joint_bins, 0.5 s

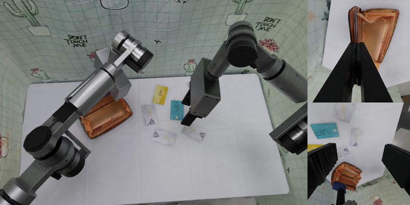R joints -22 80 -120 84 67 -106 -8, 421 -103 198, -23 28 -93, -95 16 28, 70. L joints -15 106 -30 -1 -56 95 20, 541 164 134, 3 30 -95, -85 -49 -18, 1. Camera 190 14 832, 39 -2 -92, -5 -100 0

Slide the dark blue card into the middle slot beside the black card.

128 128 128 128 128 128 128 249 153 87 116 30 134 145 89 0
